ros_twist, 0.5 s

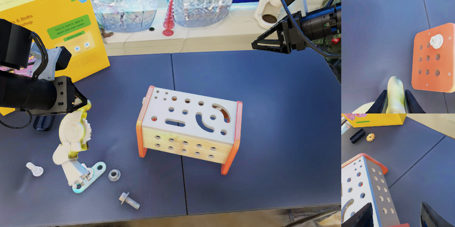R 422 -193 282, 36 74 -58, 72 -61 -34, 49. L 350 233 212, 42 -41 -81, -23 -91 34, 17. Camera 15 71 631, 55 -8 -83, -12 -99 1

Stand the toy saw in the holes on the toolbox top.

right_twist: {linear: {x: -0.006, y: 0.101, z: -0.018}, angular: {x: 0.18, y: -0.04, z: 0.32}}
right_gripper: {position: 0.048}
left_twist: {linear: {x: -0.028, y: -0.060, z: 0.081}, angular: {x: -0.09, y: -0.33, z: -0.34}}
left_gripper: {position: 0.003}
